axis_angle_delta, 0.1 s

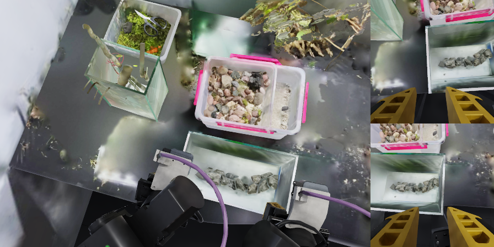R 154 -161 231, 57 -7 -82, -20 -98 -5, 34. L 206 55 215, 51 -16 -84, -30 -95 0, 33. Camera 148 -6 863, 27 6 -96, 1 -100 -6

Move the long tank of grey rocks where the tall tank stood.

right position: -1.6 -1.4 0.7; rotation: -0.52 0.38 -0.77 4.6; gripper: 3.4
left position: -0.9 1.2 1.8; rotation: 0.18 -0.21 0.96 2.7; gripper: 3.3
